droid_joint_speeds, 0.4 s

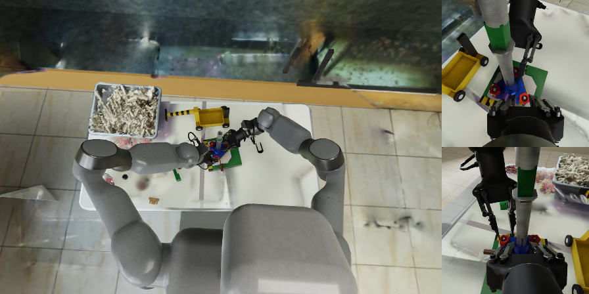R joints 7 73 -85 45 50 18 -55, 491 56 115, -23 67 -71, 94 35 2, 33. L joints -14 -50 94 -94 -78 20 -10, 446 72 111, 30 -40 -86, -81 -58 -1, 31. Camera 70 47 1388, 32 0 -95, 5 -100 1

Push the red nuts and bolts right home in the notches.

[0.00, 0.00, 0.00, 0.00, 0.00, 0.00, 0.00, 1.00, -0.01, 0.00, 0.01, 0.00, 0.00, 0.00, 0.00, 0.64]
